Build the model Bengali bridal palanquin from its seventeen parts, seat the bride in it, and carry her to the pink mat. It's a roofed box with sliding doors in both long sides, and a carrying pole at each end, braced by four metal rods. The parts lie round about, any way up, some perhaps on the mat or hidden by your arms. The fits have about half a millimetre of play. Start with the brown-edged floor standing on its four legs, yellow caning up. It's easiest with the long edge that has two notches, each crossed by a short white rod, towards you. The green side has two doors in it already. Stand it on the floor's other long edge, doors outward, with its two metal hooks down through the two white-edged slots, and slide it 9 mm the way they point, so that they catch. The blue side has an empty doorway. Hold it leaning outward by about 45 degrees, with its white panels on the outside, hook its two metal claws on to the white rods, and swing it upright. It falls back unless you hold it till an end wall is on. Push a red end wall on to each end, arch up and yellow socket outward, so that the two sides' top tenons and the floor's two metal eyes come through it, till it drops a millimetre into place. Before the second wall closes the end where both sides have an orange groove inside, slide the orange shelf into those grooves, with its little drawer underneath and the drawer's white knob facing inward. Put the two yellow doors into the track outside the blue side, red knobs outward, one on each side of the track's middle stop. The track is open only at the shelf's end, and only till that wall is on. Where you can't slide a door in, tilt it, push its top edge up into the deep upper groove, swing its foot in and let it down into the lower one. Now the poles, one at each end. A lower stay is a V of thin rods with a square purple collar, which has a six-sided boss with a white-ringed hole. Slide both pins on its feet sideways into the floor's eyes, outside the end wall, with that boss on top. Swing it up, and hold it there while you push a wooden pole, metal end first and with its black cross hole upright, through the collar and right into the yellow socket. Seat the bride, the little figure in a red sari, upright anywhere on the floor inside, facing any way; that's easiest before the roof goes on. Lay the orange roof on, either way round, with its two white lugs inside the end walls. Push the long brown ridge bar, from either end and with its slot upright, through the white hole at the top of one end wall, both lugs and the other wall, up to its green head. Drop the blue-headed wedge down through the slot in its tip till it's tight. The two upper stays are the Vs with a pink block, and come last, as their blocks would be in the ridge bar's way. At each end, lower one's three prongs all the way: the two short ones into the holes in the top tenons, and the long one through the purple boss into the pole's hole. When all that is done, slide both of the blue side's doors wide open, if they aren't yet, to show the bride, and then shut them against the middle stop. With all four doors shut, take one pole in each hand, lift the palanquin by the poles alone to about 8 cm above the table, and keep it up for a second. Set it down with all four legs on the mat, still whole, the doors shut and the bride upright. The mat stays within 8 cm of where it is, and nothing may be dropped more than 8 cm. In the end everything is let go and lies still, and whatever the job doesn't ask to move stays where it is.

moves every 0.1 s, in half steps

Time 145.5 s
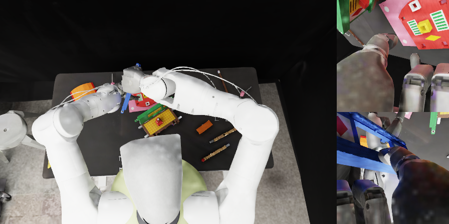C571 R468713354487586549594527479016e569660299 L465776371548588498466521592033e421672298

L508526512505504515500
L508524512505504515500
L508524512504504513500
L510524512504504513500
L508522510504504513500
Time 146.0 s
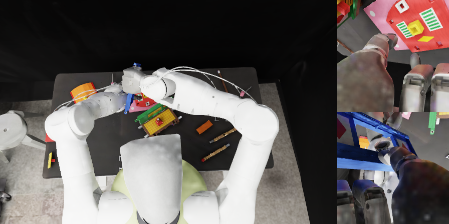C571 R468713354487587548594526479015e569660299 L467782374536593500467512594033e428676301

L509520508504504511500
L509518508505504509500
L507516507503502509500
L505512505503502507500
L505510505503502507500
